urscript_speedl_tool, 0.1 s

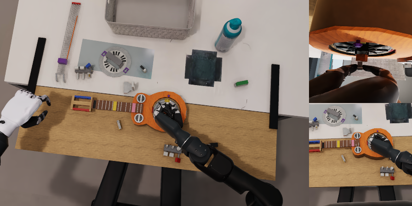R 49 962 195, 12 50 86, -99 7 10, 7, tips -16 99 166, -15 135 175, -33 104 137, -39 104 115, -53 104 115. L -345 863 158, 52 85 -3, 45 -25 85, 21, tips 42 109 147, 41 159 145, 50 116 106, 63 116 91, 86 113 82. Camera 1038, 0 98 20, 100 0 0

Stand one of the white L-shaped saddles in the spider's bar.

speedl(in_tool([0.015, -0.003, 0.006, 0.07, 0.02, -0.05]), a=5) # right
rq_move(255) # right
set_thumb([0.000, 0.000, 0.000]) # right
set_index([0.000, 0.000, 0.000]) # right
set_middle([0.000, 0.000, 0.000]) # right
set_ring([0.000, 0.000, 0.000]) # right
set_little([0.000, 0.000, 0.000]) # right
speedl(in_tool([0.000, 0.000, 0.000, 0.00, 0.00, 0.00]), a=5) # left
rq_move(160) # left
set_thumb([0.000, 0.000, 0.000]) # left
set_index([0.000, 0.000, 0.000]) # left
set_middle([0.000, 0.000, 0.000]) # left
set_ring([0.000, 0.000, 0.000]) # left
set_little([0.000, 0.000, 0.000]) # left
